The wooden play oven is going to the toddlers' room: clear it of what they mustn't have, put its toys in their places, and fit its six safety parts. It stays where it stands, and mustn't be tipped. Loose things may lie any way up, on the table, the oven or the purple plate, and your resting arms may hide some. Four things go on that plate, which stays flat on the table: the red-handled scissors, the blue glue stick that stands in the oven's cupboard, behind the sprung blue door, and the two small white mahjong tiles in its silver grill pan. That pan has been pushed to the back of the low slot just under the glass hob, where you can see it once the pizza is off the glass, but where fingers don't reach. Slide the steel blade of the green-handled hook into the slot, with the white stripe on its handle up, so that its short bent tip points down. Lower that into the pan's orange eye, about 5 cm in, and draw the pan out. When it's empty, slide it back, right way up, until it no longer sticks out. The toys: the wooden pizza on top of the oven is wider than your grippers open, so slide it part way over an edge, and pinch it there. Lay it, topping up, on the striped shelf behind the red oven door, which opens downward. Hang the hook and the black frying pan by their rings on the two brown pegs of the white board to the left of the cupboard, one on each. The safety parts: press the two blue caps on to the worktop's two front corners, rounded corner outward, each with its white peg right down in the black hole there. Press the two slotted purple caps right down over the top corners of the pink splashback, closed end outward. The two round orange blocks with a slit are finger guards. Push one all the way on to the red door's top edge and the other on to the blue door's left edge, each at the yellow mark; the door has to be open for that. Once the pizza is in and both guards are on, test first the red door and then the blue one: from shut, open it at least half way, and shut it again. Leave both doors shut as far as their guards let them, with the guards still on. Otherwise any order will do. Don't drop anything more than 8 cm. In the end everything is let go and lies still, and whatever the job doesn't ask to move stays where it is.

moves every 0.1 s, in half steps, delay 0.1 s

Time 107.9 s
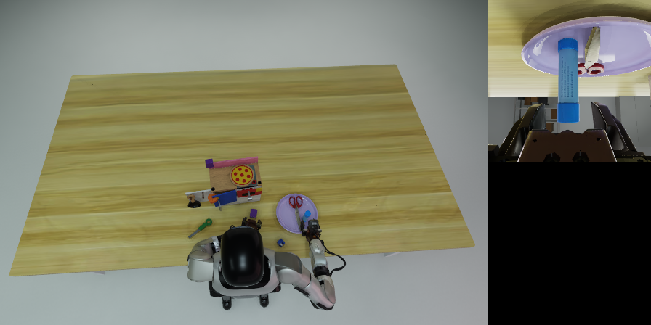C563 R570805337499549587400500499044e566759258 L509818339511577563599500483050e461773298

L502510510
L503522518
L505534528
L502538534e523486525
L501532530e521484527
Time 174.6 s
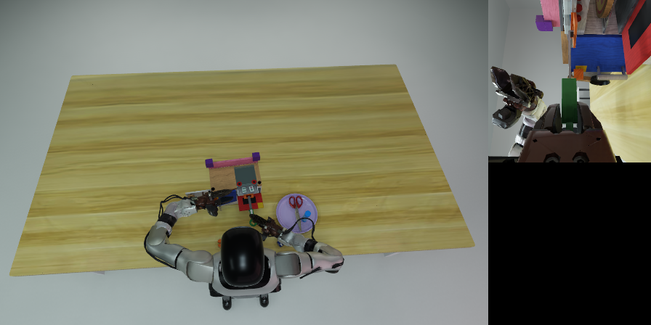C563 R504779331414500551501600501013e575752287 L488752345597497526487408538028e426742299

R498494502
R500486502
R500478504
R502474490
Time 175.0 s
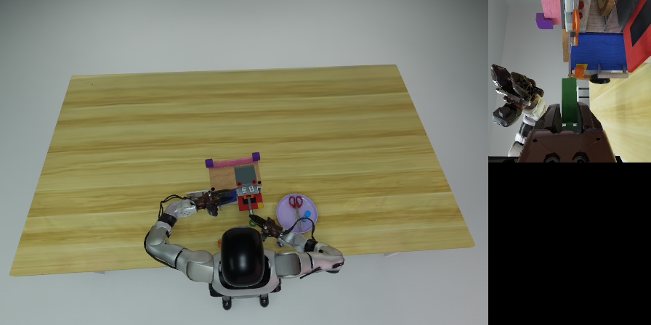C563 R503777330413501550502600500013e575751286 L488752345597497526487408538028e426742299

R503474474
R505480472
R501480478
R498488490
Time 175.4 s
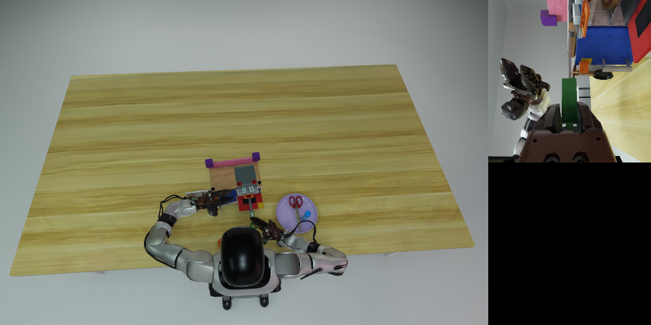C563 R504774326414501551501600500013e577748284 L488752345597497526487408538028e426742299

R500492498
R500496502
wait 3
R496492496494498508490
R492488492487496511490
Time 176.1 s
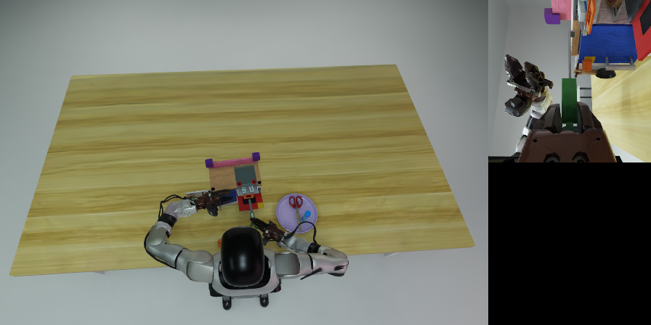C563 R504773326414500551501600500013e577748284 L488752345597497526487408538028e426742299

R483482485473492523490
R479480483462488530490
R475486489448492539490
R472496497438496547490
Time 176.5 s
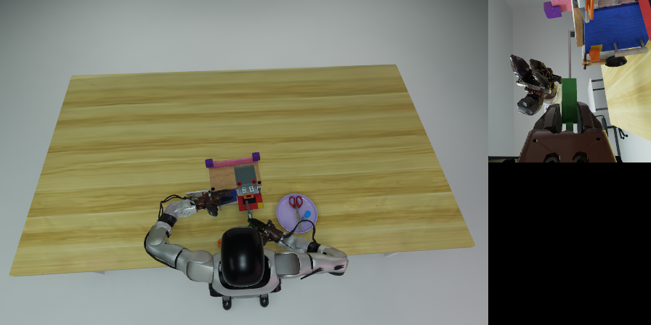C563 R501769324412495547485597482013e576749285 L488752345597497526487408538028e426743299

R476506509432502549490 L494512496498496496500
R477512515432504547490 L490524494494492494500
R483516525430506545490 L483550485487480485500
R484518531430506547490 L475568481481472477500
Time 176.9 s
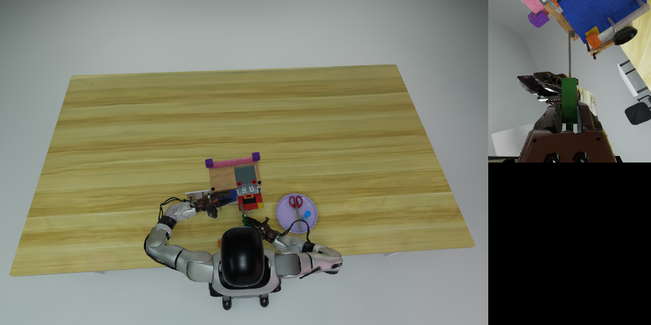C563 R497770326415489552459575449013e573755287 L487757344595494531481411542028e425746296

R490520540432508545490 L467592474475464471500
R492522546434508545490 L465600474476460467500
R494520546440508539490 L479600477475462471500
R494518542446508535490 L495592480477464473500
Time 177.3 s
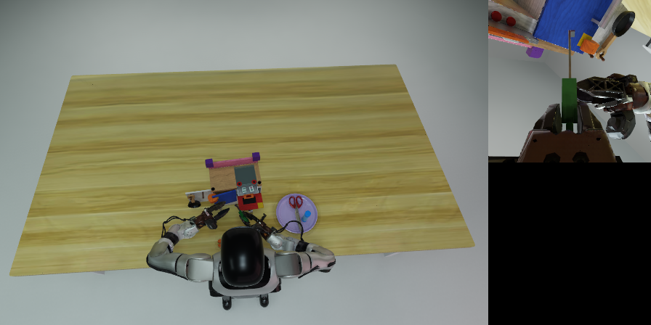C563 R495773334421489561440538429013e569761289 L482774339582484554453426549028e427756288

R496514534455506528490 L527558489487478485500
R497512528463504524490 L548534492492490494500
R497508520473502517490 L550512496
R495504514481502513490 L544508492
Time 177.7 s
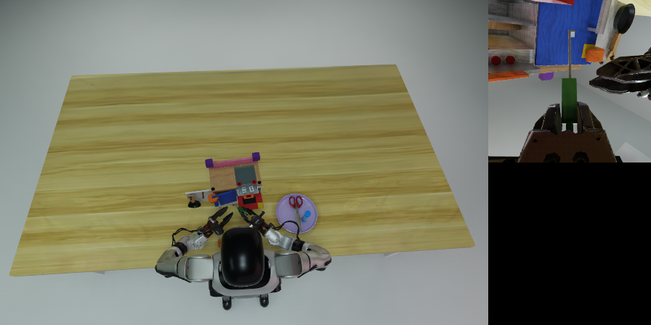C563 R495775339425493566434512426013e567763290 L487781339574481564442433546028e431763284

R498500508492500508490 L524508491
R498500504 L515506489
L509506488
R496496502 L509506488
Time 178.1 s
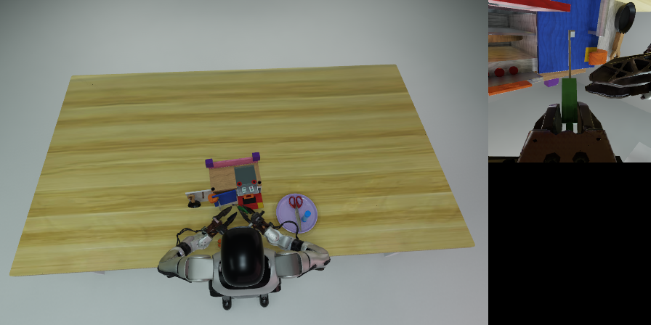C563 R495776341426494567433507426013e566764290 L489781339574481565443432546028e432764284

R496496502 L509504488
R498496500 L509504488
L506502492
L504502496
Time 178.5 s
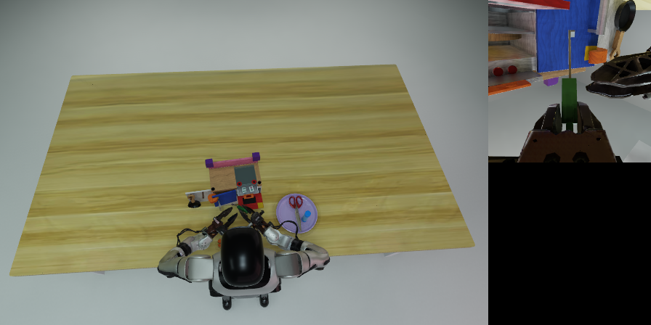C563 R495775341426493567433507426013e566764290 L490782338575482564443433548028e432764284

L502502496
hold
hold
hold
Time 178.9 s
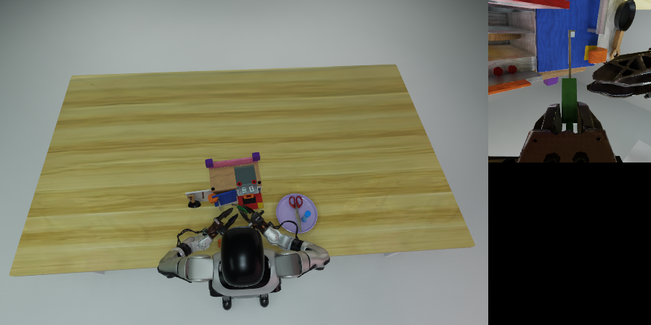C563 R495775341426493566433507426013e566764290 L490782338575482563444433548028e433765284

hold
L508498508
L517496515
L527494525500498502500
L530494532
L525494527
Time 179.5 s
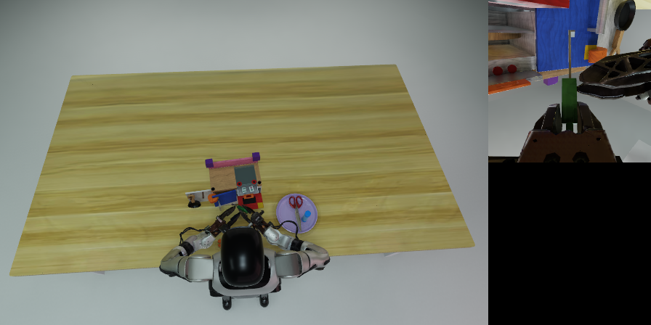C563 R495775341426493566433507426013e566764290 L494781341575482563444432548028e434766286

L517496519
L506498510
L502498506
L502496504502500500493
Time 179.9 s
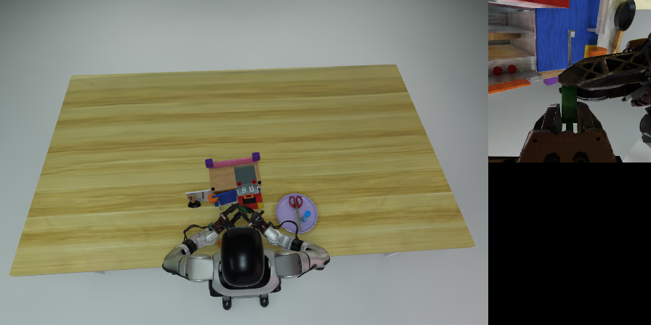C563 R495775341426493566433507426013e566764290 L496781343575483564444432548028e436766287

L502496504502500500493
L502496504
L500498504
hold
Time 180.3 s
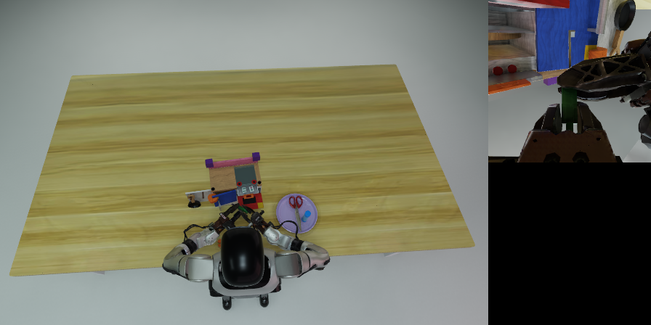C563 R495775341426493566433507426013e566764290 L496781343575483564444432547022e436766287

hold
L500498500500500500478
L500498500500500500478
L502500498500502500485
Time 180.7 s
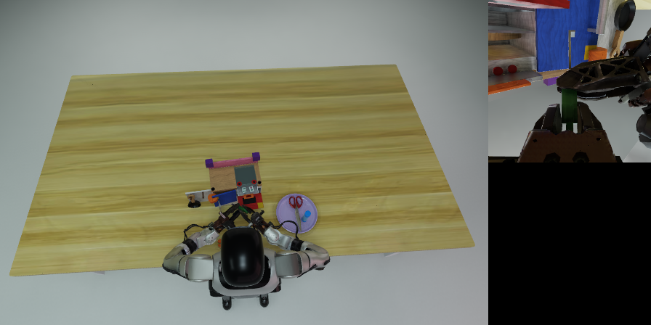C563 R495775341426493566433507426013e566764290 L496781344574482564443432547015e436766288

L502500498500502500485
L502500498500502500485
hold
hold
